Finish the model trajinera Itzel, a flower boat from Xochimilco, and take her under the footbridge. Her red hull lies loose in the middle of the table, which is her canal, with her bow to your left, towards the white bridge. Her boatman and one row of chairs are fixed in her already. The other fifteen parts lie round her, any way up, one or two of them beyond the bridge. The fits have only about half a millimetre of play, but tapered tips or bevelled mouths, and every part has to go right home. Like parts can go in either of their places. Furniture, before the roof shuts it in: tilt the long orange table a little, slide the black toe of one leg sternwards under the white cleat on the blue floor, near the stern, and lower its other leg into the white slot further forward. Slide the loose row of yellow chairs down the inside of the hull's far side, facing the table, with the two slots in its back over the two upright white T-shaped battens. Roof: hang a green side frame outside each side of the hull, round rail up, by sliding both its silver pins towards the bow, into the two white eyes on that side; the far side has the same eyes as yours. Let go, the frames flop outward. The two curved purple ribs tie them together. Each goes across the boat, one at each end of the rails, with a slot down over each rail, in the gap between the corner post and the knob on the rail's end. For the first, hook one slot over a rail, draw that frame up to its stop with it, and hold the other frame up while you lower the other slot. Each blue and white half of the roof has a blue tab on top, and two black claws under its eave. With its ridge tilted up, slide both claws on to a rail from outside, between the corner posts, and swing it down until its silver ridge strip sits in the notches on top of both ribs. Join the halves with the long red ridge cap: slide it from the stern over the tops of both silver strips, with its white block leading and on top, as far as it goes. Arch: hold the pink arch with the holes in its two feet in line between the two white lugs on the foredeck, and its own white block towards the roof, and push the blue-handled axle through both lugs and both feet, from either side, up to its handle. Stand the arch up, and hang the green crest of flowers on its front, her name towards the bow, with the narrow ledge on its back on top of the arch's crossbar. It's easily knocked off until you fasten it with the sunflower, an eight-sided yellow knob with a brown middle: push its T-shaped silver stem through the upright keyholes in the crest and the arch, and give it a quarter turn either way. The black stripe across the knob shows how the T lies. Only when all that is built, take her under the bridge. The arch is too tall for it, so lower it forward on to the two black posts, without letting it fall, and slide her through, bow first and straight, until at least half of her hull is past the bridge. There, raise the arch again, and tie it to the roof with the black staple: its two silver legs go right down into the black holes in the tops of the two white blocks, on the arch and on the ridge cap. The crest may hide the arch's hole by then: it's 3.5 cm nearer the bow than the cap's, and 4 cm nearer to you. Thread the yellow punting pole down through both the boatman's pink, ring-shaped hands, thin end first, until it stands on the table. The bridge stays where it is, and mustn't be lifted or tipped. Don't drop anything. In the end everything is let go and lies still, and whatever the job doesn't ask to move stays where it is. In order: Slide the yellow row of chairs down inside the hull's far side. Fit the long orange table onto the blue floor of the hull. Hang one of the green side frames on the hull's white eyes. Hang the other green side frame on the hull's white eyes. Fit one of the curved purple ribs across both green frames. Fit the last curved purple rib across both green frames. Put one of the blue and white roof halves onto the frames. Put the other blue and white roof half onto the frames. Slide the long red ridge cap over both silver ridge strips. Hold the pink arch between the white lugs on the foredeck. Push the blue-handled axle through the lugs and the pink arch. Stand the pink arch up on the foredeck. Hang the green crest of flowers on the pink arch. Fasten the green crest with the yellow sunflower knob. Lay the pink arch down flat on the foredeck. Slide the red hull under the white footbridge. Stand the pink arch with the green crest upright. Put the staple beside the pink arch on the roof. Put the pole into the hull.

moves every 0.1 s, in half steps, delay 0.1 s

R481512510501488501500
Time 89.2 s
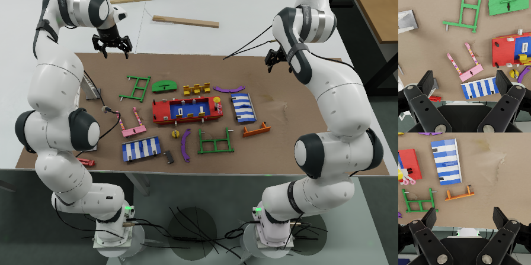C563 R589697420497600491600503503088e596649309 L416698438499600494600501498088e405653326

R460524521504476504500
R438538534506464505500
R425548540506456508500
R437538532506464508500
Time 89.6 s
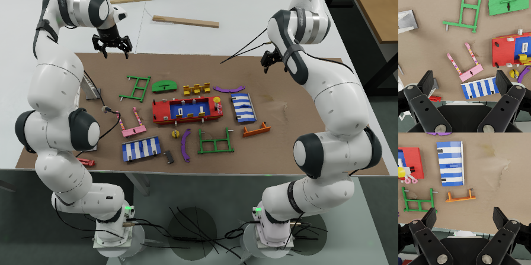C563 R584700423497600493599504514088e596649310 L416698438499600494600501498088e405653326

R438538534505462510495
R434538535506460511495
R445530529506466508495
R440534532506464508493
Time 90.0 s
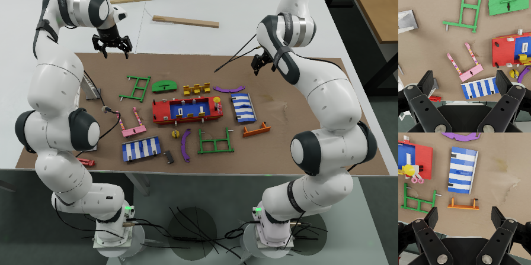C563 R575706427495600495594506533083e595650313 L416698438499600494600501498088e405653326

R431538535508460509494
R444530530506466508494
R438536534505464510494
R433538537506460511494
